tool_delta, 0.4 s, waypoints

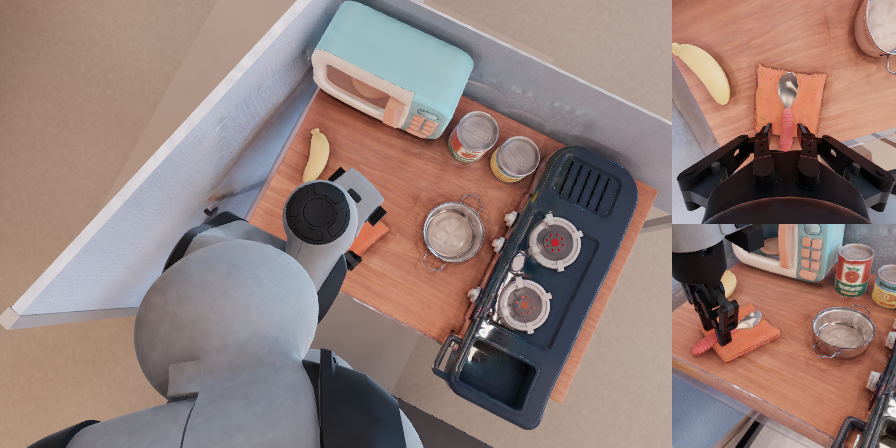R -23 940 87, 0 100 1, 70 0 -71, 40. Camera 971, -1 99 12, 100 1 0

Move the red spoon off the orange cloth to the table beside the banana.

R496503502500499502501
